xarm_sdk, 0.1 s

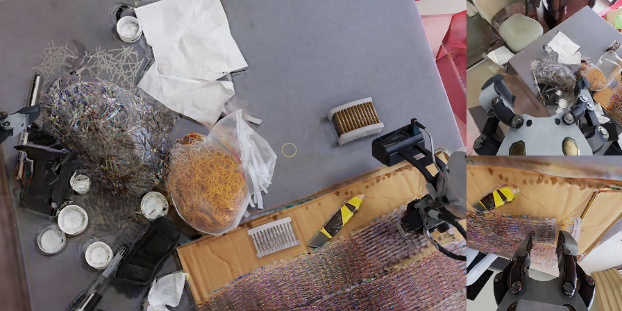R 394 -238 24, -10 16 -98, 53 -82 -19, 48. L 461 339 247, 80 -23 -56, -28 -96 -1, 120. Camera 186 12 1052, 26 3 -96, 11 -99 0
right.set_servo_cartesian([394.2, -237.9, 24.0, -168.9, -0.1, 32.9])
right.set_gripper_position(341)
left.set_servo_cartesian([460.5, 339.2, 247.3, -179.1, -56.3, -17.1])
left.set_gripper_position(850)

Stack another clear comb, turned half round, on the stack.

right.set_servo_cartesian([392.6, -238.0, 18.9, -168.8, 0.0, 32.9])
right.set_gripper_position(322)
